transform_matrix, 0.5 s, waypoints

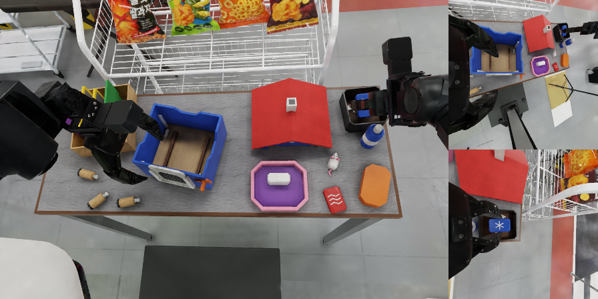R 561 -479 56, 47 3 -88, 6 -100 0, 41. L 377 37 187, -11 -41 -91, -96 26 0, 93. Camera 135 -192 839, 37 11 -92, 0 -99 -12
right matrix: 0.883 0.057 0.466 0.561 0.049 -0.998 0.028 -0.479 0.467 -0.002 -0.884 0.056; gripper: 0.041
left matrix: -0.240 -0.964 -0.110 0.377 -0.874 0.265 -0.407 0.037 0.421 -0.001 -0.907 0.187; gripper: 0.093

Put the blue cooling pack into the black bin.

right matrix: 0.885 0.056 0.462 0.560 0.048 -0.998 0.029 -0.479 0.463 -0.003 -0.886 0.043; gripper: 0.054
left matrix: -0.242 -0.964 -0.110 0.377 -0.874 0.266 -0.406 0.037 0.421 -0.003 -0.907 0.187
